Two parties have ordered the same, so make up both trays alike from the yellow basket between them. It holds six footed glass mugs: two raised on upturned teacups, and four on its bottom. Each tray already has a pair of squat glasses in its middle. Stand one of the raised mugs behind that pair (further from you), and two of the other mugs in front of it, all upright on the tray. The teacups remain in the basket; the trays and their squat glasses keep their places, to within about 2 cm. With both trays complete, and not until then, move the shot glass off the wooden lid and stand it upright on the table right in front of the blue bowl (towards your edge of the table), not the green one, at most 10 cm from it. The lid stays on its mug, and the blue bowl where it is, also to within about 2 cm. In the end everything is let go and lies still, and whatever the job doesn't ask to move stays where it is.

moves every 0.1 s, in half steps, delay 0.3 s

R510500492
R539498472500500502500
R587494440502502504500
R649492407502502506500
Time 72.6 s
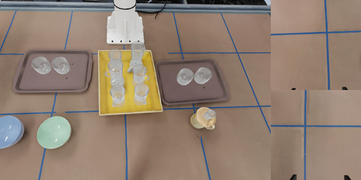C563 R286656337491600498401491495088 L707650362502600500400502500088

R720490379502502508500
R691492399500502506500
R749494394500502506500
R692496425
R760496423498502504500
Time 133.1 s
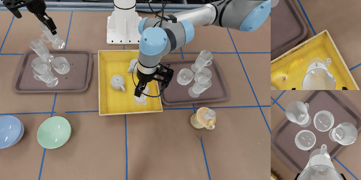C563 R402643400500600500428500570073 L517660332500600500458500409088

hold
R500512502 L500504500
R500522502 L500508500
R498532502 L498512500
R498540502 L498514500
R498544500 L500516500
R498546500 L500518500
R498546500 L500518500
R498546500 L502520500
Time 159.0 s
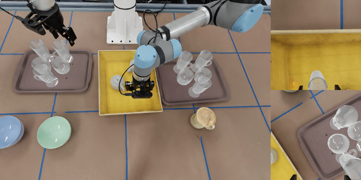C563 R425641380500600500411500546088 L515680337500600500400500495064

L610414505
L616416506
L622416508
L634408509
L646402509
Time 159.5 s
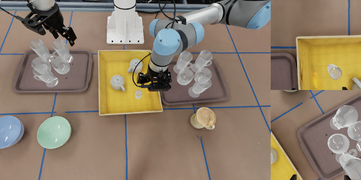C563 R425641380500600500411500546088 L533662337500600500400500495088

L652398509
L618420508
L618420508
L622418508
L634410507
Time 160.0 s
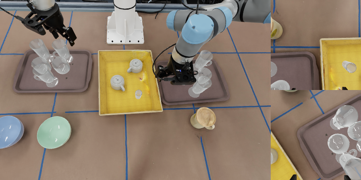C563 R425641380500600500411500546088 L551649338500600500400500495088

L646402507
L614422508
L580446506
L546468504
L524484503
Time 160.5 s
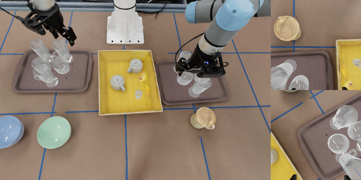C563 R425641380500600500411500546088 L572636339500600500400500495088

L512490503
L508494502
L504496500
hold
hold
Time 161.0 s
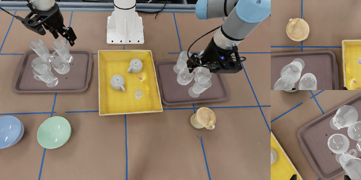C563 R425641380500600500411500546088 L576633339500600500400500495088

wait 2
R506504496
R521516483500496500500
R546534466500492500500
R575556444500486500500
R606576423500480500500
R637594407500476500500
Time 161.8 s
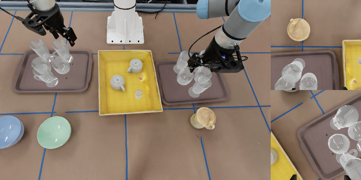C563 R427642378500600500411500545088 L576633339500600500400500495088

R665608394500470500500
R690614385500468500500
R710616380500464500500
R667586408500472500500
R677582410500470500500
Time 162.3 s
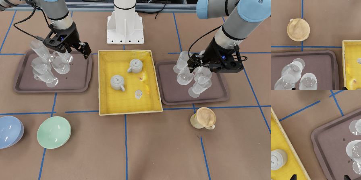C563 R445655366500600500406500535088 L576633339500600500400500495088

R684576413500470500500
R701576412500468500500
R712570414500466500500
R712560420500464500500
R702548432500466500500
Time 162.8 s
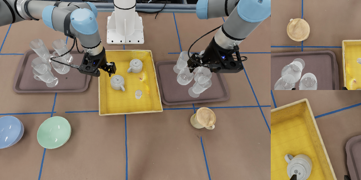C563 R476670349499600500402499518088 L576633339500600500400500495088

R683538443500468500500
R658526456500472500500
R628518468500478500500
R593512480500484500500
R561506489500490498500
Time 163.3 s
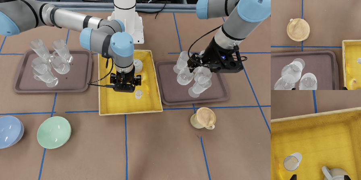C563 R502677339499600500400499502088 L576633339500600500400500495088

R536504496500494498500
R520502499
R512502503
R508500504
R506500504
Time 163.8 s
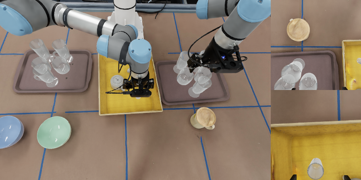C563 R513678336500600500400500496088 L576633339500600500400500495088

R502500502
hold
hold
hold
R500510502500500502476
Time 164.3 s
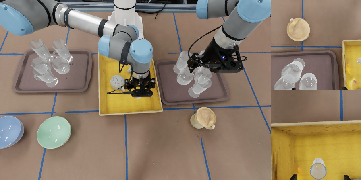C563 R514678336500600500400500495088 L576633339500600500400500495088

R504520502500500502476
R504530504500500502476
R506536504
R506540502500500500490
R504542502
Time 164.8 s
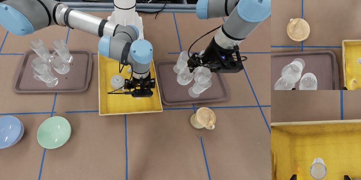C563 R514679337500600500400500495074 L576633339500600500400500495088

R502542500
R502542500
R500542500
R500542498
R500538498
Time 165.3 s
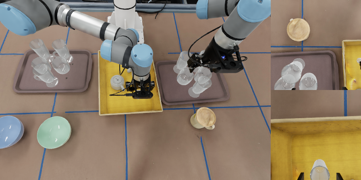C563 R515686337500600500400500495064 L576633339500600500400500495088

R500534498
R500526498
R500520500
R500514500
R500510500
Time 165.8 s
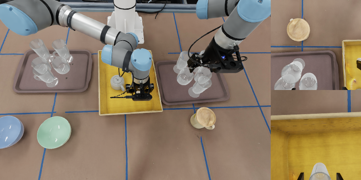C563 R515691337500600500400500495064 L576633339500600500400500495088

R500506498500500500460
R500502498500500500460
R500500498500500500460
hold
R500486498500500500460
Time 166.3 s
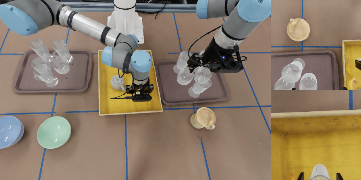C563 R515693337500600500400500495064 L576633339500600500400500495088

R500470498500500500463
R500440498500500500463
R498412498500502500463
R478390493
R456376492
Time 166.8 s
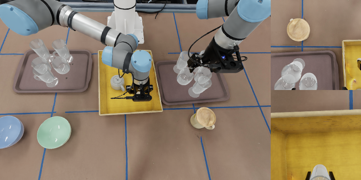C563 R515691338500600501400500495038 L576633339500600500400500495088

R422382488
R397390485
R379400484
R367406482
R363408481
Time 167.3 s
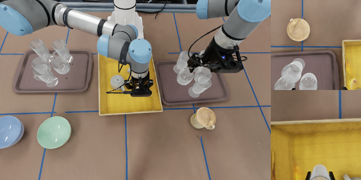C563 R510675337500600501400500495038 L576633339500600500400500495088

R359410481
R391432487
R424452490
R454472494
R474486495
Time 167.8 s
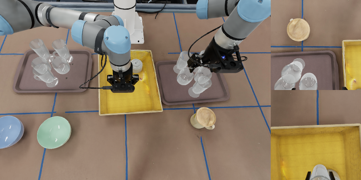C563 R491661334500600501400500495038 L576633339500600500400500495088

R486492497
R490496498
R494498498
R496500498
hold
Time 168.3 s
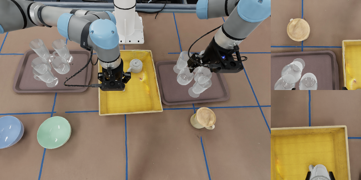C563 R486658334500600501400500495038 L576633339500600500400500495088

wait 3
R484510491
R436534467
R359568433500498502490
R267600401
R292588414
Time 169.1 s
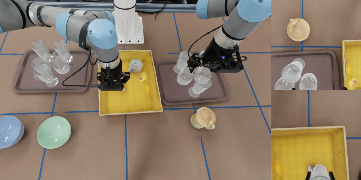C563 R484658333500600500400500496038 L576633339500600500400500495088

R218602404
R283576431
R207588430
R270566451
R194576455
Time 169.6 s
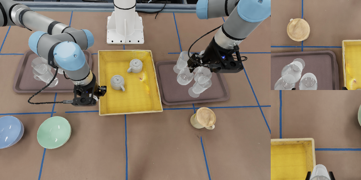C563 R449673319499600500400499495038 L576633339500600500400500495088

R261556472
R194562485
R266544495
R215546510
R285534514
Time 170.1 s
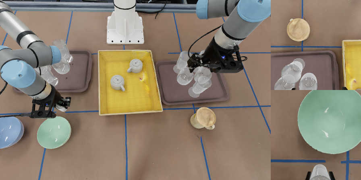C563 R413682312499600500400499495038 L576633339500600500400500495088

R256534528
R264530541500502498490
R296524540
R352516533
R409508524
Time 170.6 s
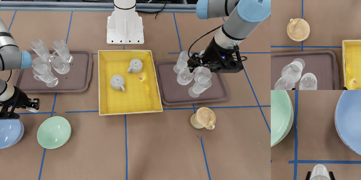C563 R375688314499600500400499495038 L576633339500600500400500495088

R451504514
R478502507
R490502504
R496502502
hold
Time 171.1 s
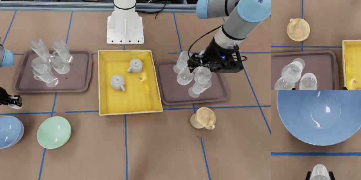C563 R357690318500600500400500496038 L576633339500600500400500495088

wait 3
R502506500
R504512500
R504518500
R506524500
R506526500
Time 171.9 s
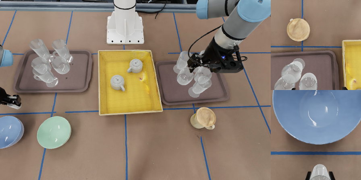C563 R356691318500600500400500496038 L576633339500600500400500495088

R506526500
R506522500
R504518500
R504514500500498500527
R504510500500498500527
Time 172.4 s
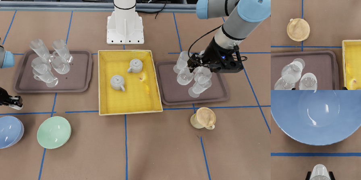C563 R356694318500600500400500496038 L576633339500600500400500495088

R504506500500498500527
R504504500500500500527
R504488500500500500522
R504474500500500500506
R502444500
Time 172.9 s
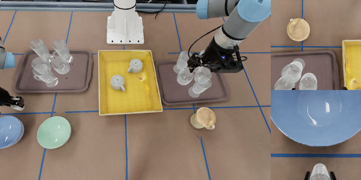C563 R357695318500600500400500495062 L576633339500600500400500495088

R500416500
R498388504500500500524
R498370508500500500524
R497358520500500500524
R497352530500500500524
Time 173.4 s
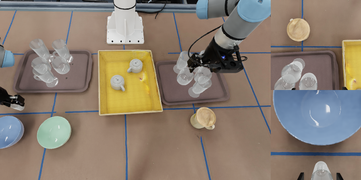C563 R357689318500600500400500495064 L576633339500600500400500495088

R497386528500500500510
R497420522
R497454514
R498476508
R498488504
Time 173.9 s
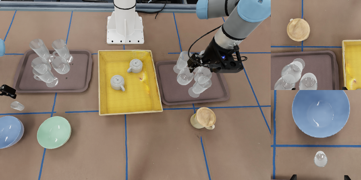C563 R357669321500600500400500495088 L576633339500600500400500495088

R500492502
R500496500
hold
hold
hold
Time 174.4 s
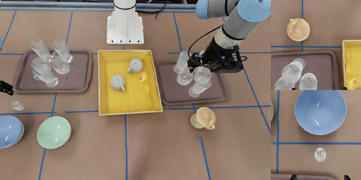C563 R357666322500600500400500495088 L576633339500600500400500495088

hold
hold
hold
hold
hold
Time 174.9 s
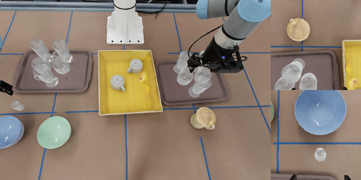C563 R357666322500600500400500495088 L576633339500600500400500495088

hold
hold
hold
hold
hold
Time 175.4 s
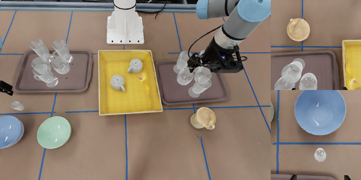C563 R357666322500600500400500495088 L576633339500600500400500495088

hold
hold
hold
hold
hold
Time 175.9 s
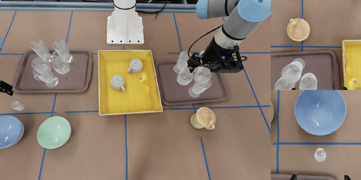C563 R357666322500600500400500495088 L576633339500600500400500495088

done
